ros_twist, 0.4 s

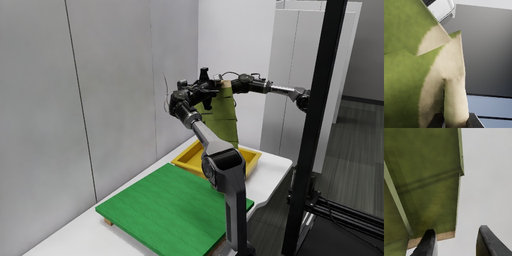R 422 -114 430, 63 74 -22, 65 -36 67, 22. L 285 -46 535, -4 -100 4, 10 4 99, 11. Camera -238 874 866, 51 -74 -43, -82 -57 0

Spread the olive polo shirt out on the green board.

right_twist: {linear: {x: -0.001, y: 0.005, z: -0.001}, angular: {x: 0.05, y: 0.06, z: 0.05}}
right_gripper: {position: 0.021}
left_twist: {linear: {x: 0.000, y: 0.000, z: 0.000}, angular: {x: 0.00, y: 0.00, z: 0.00}}
left_gripper: {position: 0.000}
